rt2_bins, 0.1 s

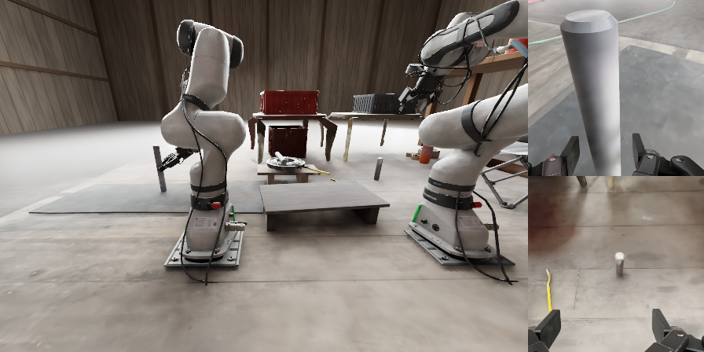R 353 -455 406, 51 0 -86, -1 -100 0, 89. L 363 731 135, -46 73 -50, 85 53 0, 55. Camera -607 215 436, 94 0 -33, 0 -100 0

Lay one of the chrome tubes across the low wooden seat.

0 128 128 128 128 128 128 1 128 128 128 128 128 128 134
